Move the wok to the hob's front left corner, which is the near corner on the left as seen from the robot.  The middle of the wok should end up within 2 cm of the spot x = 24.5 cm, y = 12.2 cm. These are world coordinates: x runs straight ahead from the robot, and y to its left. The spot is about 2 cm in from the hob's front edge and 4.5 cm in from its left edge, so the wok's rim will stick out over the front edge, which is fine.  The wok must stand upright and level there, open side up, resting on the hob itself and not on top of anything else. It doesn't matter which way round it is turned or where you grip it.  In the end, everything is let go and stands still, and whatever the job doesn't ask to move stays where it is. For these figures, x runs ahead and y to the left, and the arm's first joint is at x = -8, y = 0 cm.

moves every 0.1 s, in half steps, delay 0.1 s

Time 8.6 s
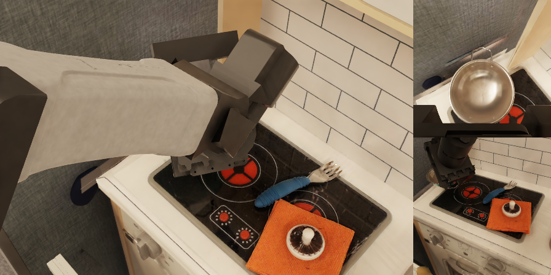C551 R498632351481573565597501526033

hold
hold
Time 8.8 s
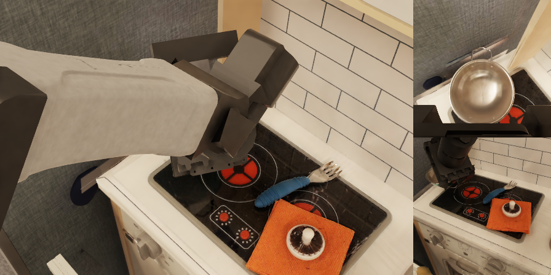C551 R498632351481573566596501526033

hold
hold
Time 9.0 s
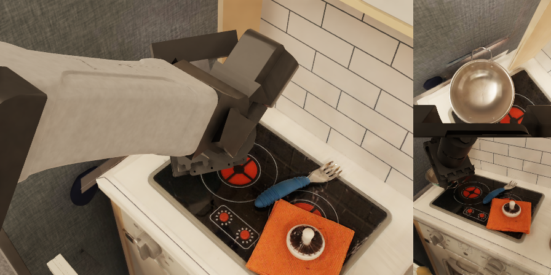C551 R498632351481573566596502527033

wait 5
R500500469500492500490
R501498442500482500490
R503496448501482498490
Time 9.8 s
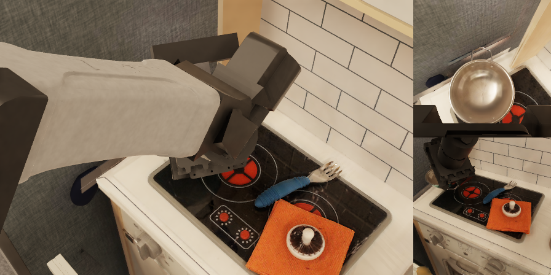C551 R498633346477574563596506528033

R501500458506476492490
R495510464509472494490
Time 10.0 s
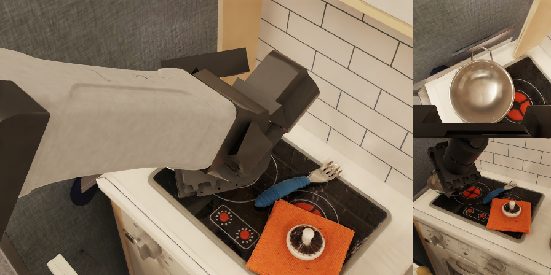C551 R499633343475574562595505532033

R494518460507472496490
R495522464505476497490
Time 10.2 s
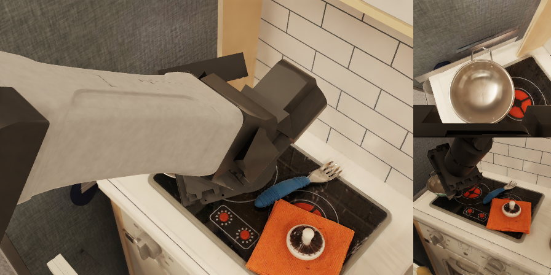C551 R500633340472573562593503538033

R488526470503480497490
R484532479500486500490
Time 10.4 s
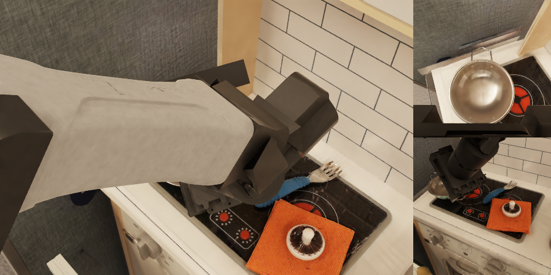C551 R501633339471573562591501541033

R480538480499490502490
R478544479496494507490
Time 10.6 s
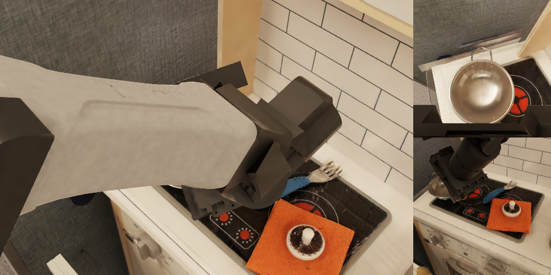C551 R501633339471572562589498545033

R478548479494496508490
R480542480494498508490
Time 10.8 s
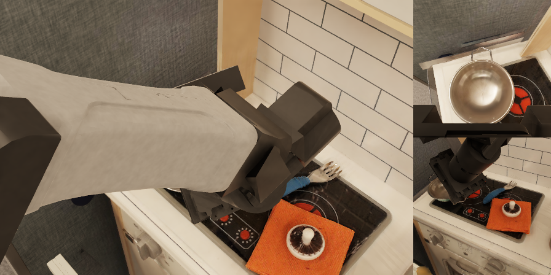C551 R501634338470572562589498545033

R479540483494500508490
R481540484496500507490
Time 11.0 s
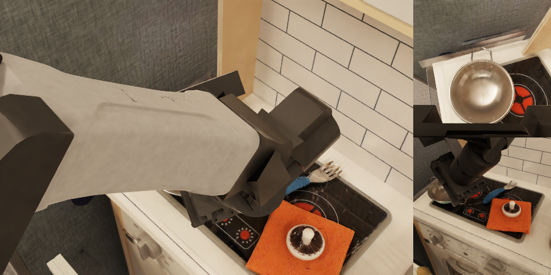C551 R501636338470572562589498546033

R479538483494500508490
R476534479494500508490
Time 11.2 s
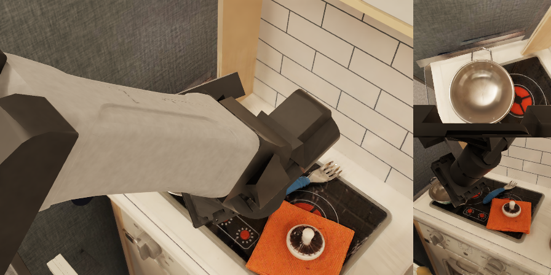C551 R501637338470572562589498546033

R478530481494500508490
R479528483494500508490
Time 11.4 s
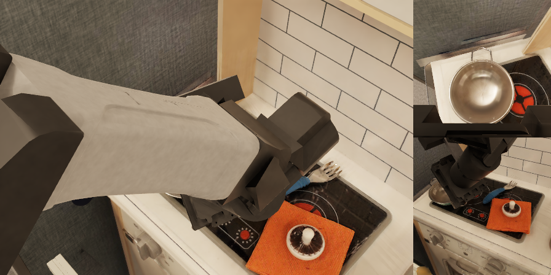C551 R501637338470572562589498546033

R481526484494500508490
R481526482494500508490
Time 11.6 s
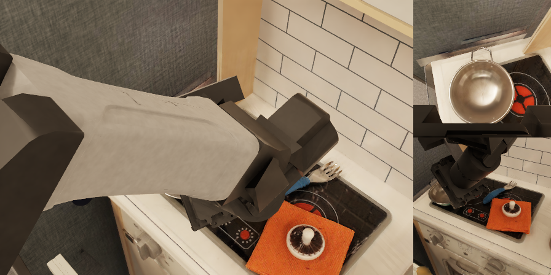C551 R500638338469572562589498546033

R484522486495500505490
R489514490
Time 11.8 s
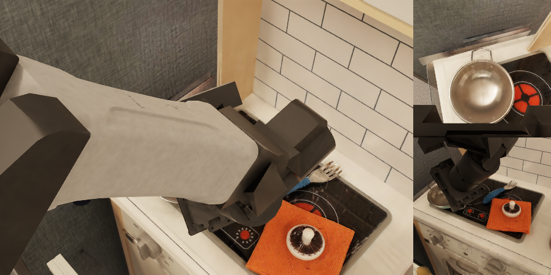C551 R499639337468573561589501546033

R497504497
hold
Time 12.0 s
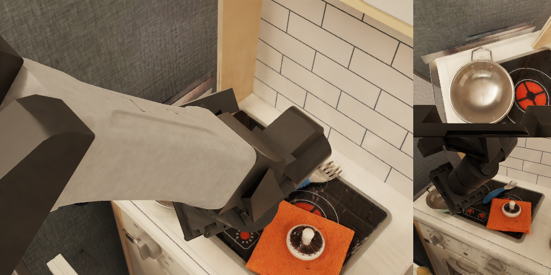C551 R498640336468573560589502546033

hold
R500500500500500500524
R500500500500500500524
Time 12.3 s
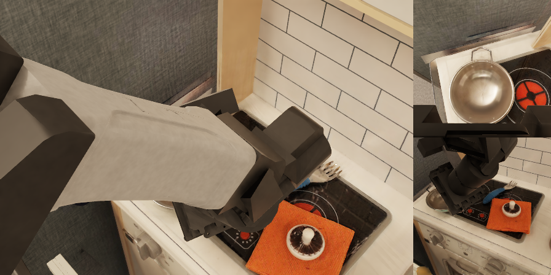C551 R498640336468573560589502546034

R500500500500500500523
hold
